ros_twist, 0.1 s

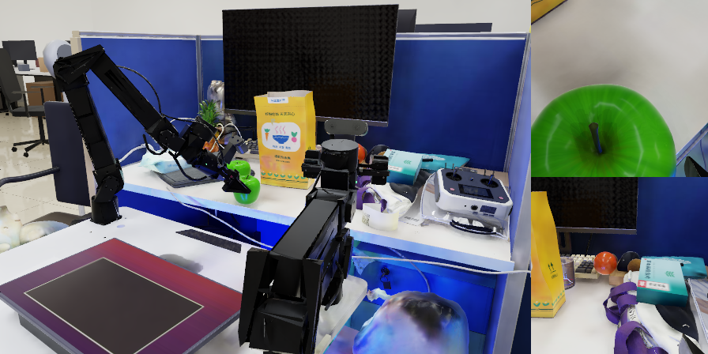R 234 -229 185, 95 29 11, 29 -96 -1, 88. L 278 91 50, 64 -47 -61, -59 -81 1, 88. Camera -593 -567 412, 80 53 -30, 55 -83 0

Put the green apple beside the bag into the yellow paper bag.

right_twist: {linear: {x: 0.000, y: 0.000, z: 0.000}, angular: {x: 0.00, y: 0.00, z: 0.00}}
right_gripper: {position: 0.088}
left_twist: {linear: {x: 0.010, y: -0.008, z: -0.007}, angular: {x: 0.00, y: 0.00, z: 0.00}}
left_gripper: {position: 0.088}
